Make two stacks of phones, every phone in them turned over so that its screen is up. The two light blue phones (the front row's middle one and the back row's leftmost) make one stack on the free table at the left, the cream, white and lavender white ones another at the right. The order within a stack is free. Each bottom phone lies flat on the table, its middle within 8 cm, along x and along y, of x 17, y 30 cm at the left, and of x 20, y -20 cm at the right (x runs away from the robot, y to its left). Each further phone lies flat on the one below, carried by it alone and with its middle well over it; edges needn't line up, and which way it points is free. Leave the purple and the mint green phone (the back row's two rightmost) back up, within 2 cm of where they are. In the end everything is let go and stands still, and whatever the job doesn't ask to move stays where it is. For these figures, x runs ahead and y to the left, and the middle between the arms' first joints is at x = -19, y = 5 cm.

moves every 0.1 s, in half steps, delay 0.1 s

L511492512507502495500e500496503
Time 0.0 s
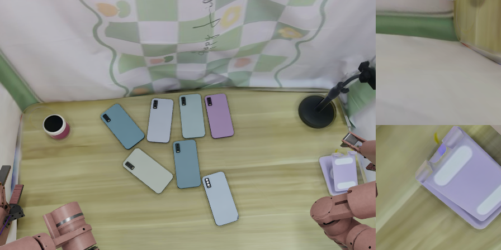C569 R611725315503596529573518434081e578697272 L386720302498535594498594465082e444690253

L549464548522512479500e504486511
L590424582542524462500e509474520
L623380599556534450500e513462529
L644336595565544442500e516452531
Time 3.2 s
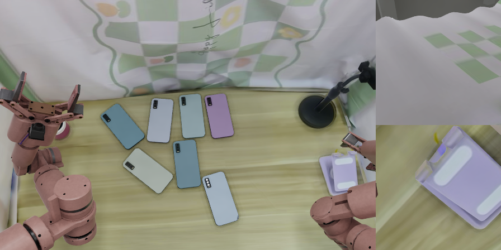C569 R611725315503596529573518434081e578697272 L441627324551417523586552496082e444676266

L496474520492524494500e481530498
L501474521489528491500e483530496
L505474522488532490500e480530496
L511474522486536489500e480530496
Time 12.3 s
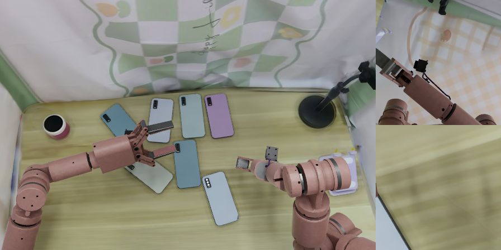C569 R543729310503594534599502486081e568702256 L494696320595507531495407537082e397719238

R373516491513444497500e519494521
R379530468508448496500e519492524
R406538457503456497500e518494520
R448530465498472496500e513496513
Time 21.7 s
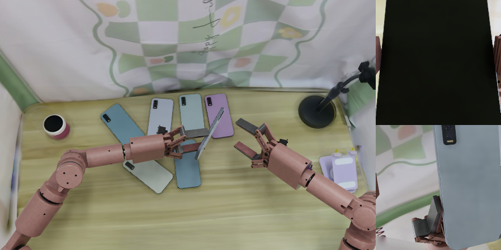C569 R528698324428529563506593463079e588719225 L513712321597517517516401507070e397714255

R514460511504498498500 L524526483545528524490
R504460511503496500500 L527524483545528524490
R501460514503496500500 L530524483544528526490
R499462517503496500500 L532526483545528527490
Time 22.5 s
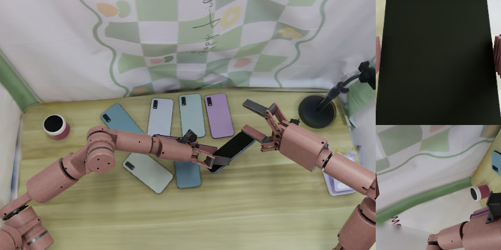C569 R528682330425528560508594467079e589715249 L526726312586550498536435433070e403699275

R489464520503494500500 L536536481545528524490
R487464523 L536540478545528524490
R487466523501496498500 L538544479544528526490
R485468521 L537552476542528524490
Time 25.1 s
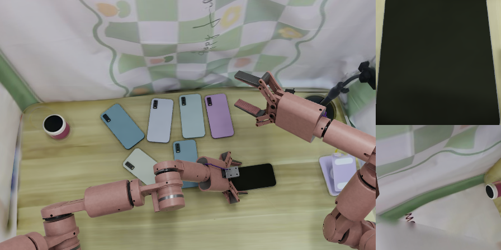C569 R523669339422527557510594469079e586705265 L541752304565576508513499401081e427694271

L492480506500494500500
L484468510499490502500
L460458524496476502500
L436454540495462503500
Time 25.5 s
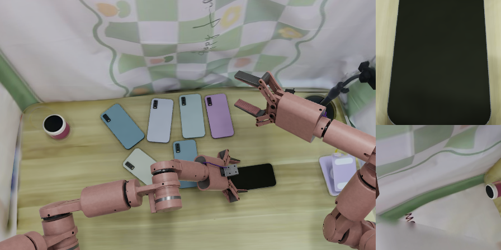C569 R523669339422527557510594469079e586705265 L536745307563577513524498403081e425695271

L420462551495452506500
L407468556495444506500e488522483
L405476556493444505500
L406482555492444506500
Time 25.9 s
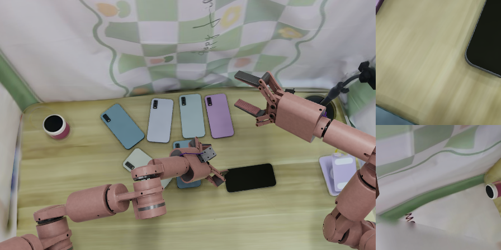C569 R523669339422527557510594469079e586705265 L516739319549581533561496421081e422698270

L405484556494444508500
L407488556492444506500
L406494558492442506500
L406494558492444506500e501478521
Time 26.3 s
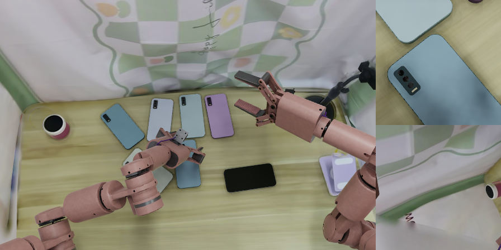C569 R523669339422527557510594469079e586705265 L494737332526586544590496456081e423697270

L411500551493448505500e496476527
L417502551495452506500
L444508534496468505500
L468512520497482503500
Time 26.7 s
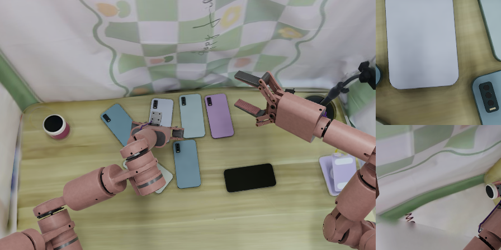C569 R523669339422527557510594469079e586705265 L477738342506589546599499489081e423694273

L486508507499490502500
hold
Le494498508
Le492496506
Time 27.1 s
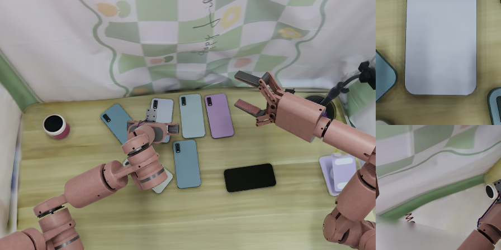C569 R523669339422527557510594469079e586705265 L476739342504589545600499493081e424693274

hold
hold
hold
hold
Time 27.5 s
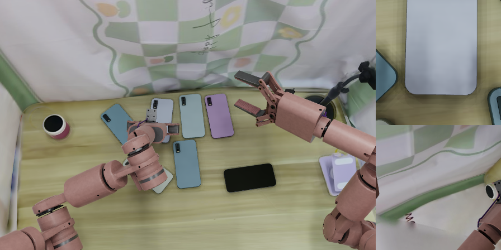C569 R523669339422527557510594469079e586705265 L475739342504589545600499493081e423693274

L502508510
L504518517500502500500
L503534521
L504548527502502501500
L503548521
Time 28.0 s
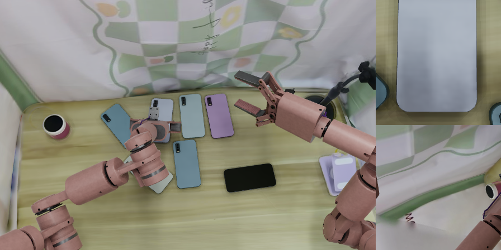C569 R523669339422527557510594469079e586705265 L477746347504589546600499492081e422692275

L501542511e491498508
L501530506e491498508
L497522503
L500514500
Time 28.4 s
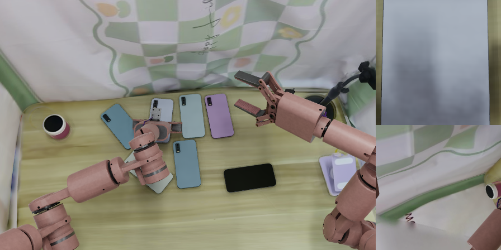C569 R523669339422527557510594469079e586705265 L477753349504589546600500492081e421693276

L500508500
L500502500500500500475
L498500499500500500475
L500500500500500500482
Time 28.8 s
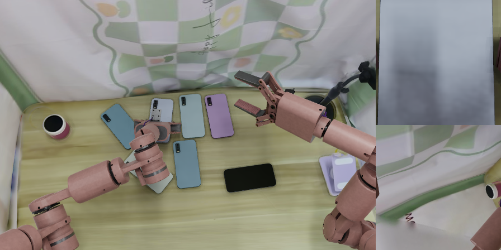C569 R523669339422527557510594469079e586705265 L477754349504589546600500492071e421693276

L500502500500500500485
L500500500500500500485
L500500500500500500485
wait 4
L501496498
L500492497
R499502502501498498500 L499478494498500496490
R496506502 L502462491498500490490
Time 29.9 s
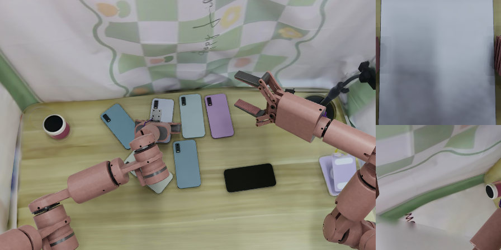C569 R523670339422527556510594469079e586706265 L477751348505589546600498491071e420694275

R491516505500498500500 L503448487496496476490
R484524507501494498500 L504436483495494465490
R478534508501492498500 L505436481494492454490
R477538509503492500500 L505438481493492445490
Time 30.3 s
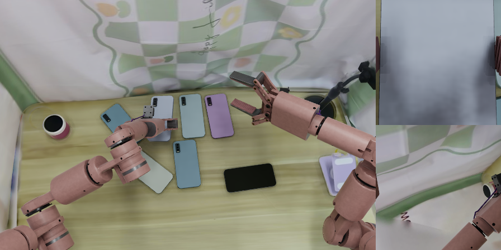C569 R520674341420527554512595471079e586707263 L479738345526586543596473496071e413698273

R475540511503492500500 L504444483493492445490
R475542511501492498500 L504452483492490444490
R474542510501492498500 L506454484492490444490
R474540510501492498500 L504458483492490444490
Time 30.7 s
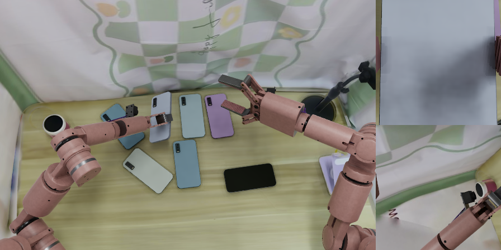C569 R514683343417526550514595473079e586709259 L480725341558570542576435505071e405707263

R474540510501492498500 L506460484492492444490e468540438
R475540511503492500500 L504462485492492444490e474534434
R474540510502492501500 L504462485490490446490
R474542510500492500500 L506464487490490446490
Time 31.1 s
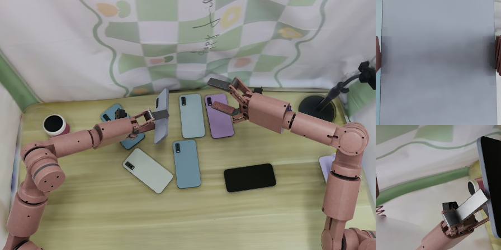C569 R509691346415526545516596476079e585709258 L482715338580542543540409513071e400715249

R474540510501492498500 L510464488492490444490
R475540511501492498500 L510466488492490444490
R475538511501492498500 L512470489492492450490
R478532508501492498500 L515474491491492454490
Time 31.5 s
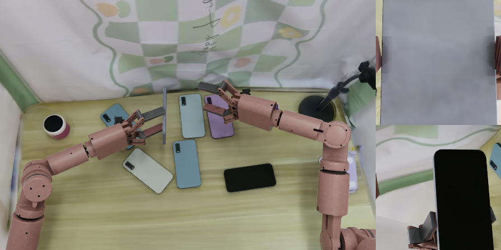C569 R503700348412527540519596478079e584709258 L485707335588508548498402519071e401719236

R485522506 L518480494494494469490
R493514505 L519490495496498483490
R496506502 L511494499499500492490e494502498
Le489502501
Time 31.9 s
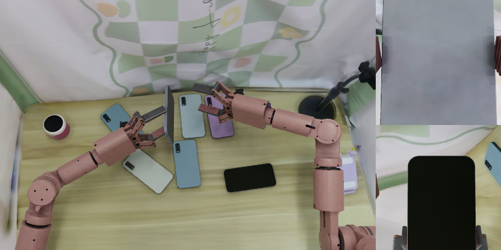C569 R501703349412527539519596478079e584708259 L488703335586495550481404522071e404719230

hold
hold
hold
R492500494
R483500489
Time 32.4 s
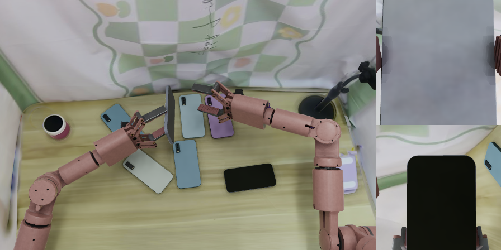C569 R500703349412527538520596479079e583708258 L488703335586495550482404522071e403720231

R468504482502500501500
R455506476
R454504478
R457504483500502503500
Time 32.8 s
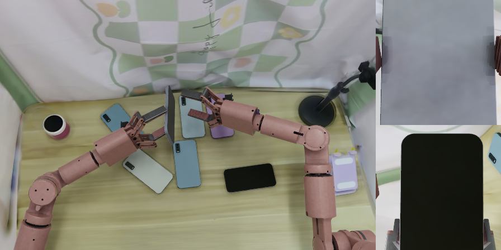C569 R492704345412526539519596479079e579709254 L488703335586495550482404522071e403720231

R466504488
R472504490
R480504496
R484504497
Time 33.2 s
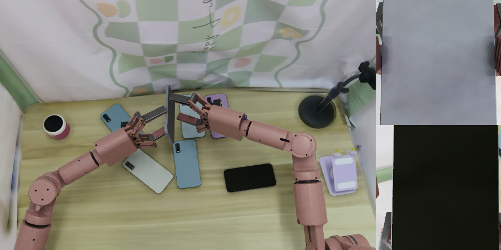C569 R486705343412525540518596479079e575709251 L488703335586495550482404522071e403720231

R488502498
R493500499
R497500500500500500475
R500500500500500500475
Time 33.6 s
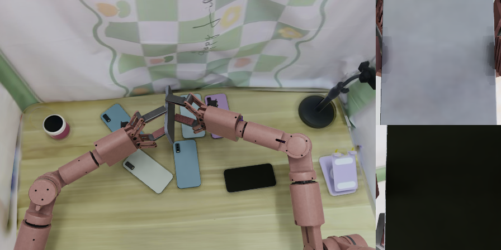C569 R485705343412525540518596479073e574708251 L488703335586495550482404522071e403720231

R500500500500500500482
R500500500500500500485
R500500500500500500485
R500500500500500500485
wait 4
L500500500500500500514
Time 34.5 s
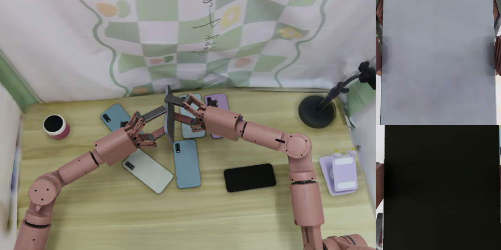C569 R485705343412525540518596479071e574708251 L488703335586495550482404521071e403720231

L500500500500500500512
L500500500500500500510
hold
hold
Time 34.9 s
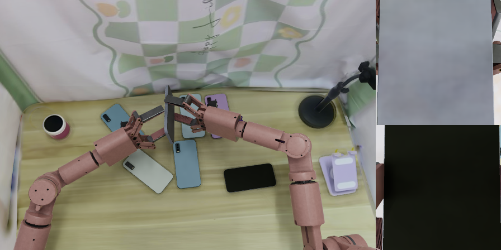C569 R485706343412525540518596479071e574708251 L488703335586495550481404522081e403720230

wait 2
R503500500 L496500499
R506500499 L493502496
R517502496498502493490 L476508491496498505500
R530504491496506489490 L460514488494498511500
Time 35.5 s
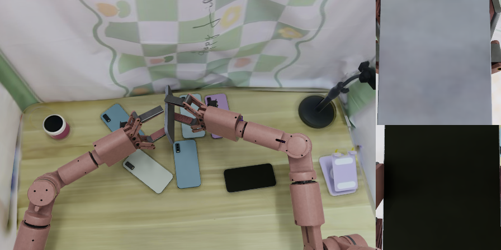C569 R486706342413527540520595478071e575709251 L486703334586496551482404523081e402720230

R548510485492512481490 L456522484487498523500
R560520477487518471490 L454528483482496532500
R567522472485522467490 L457526486481496536500
R571522467484522463490 L460528485478496539500e503496541
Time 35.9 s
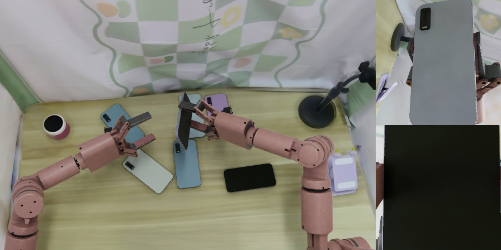C569 R499710337426548547534587465071e575709250 L476710330583523551503407536081e401720231

R569524469485524462490 L463526488479496542500e507492558
R568522468485524462490 L469528487479496542500
R569526463482524459490 L472526490477496541500
R570528465482526459490 L472528487474496544500
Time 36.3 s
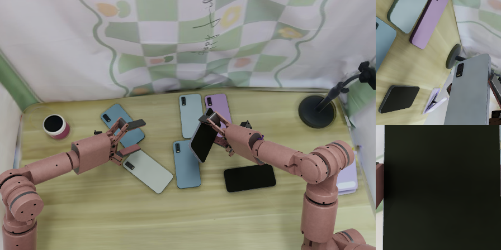C569 R515717329454574549551567445071e571706253 L468718327568557545530421554081e405716245

R571532460481528456490 L472528490473496548500
R578538458480530452490 L473532488472496552500
R578542455478530451490 L475532490471496554500
R575544456477530453490 L476534491471494551500
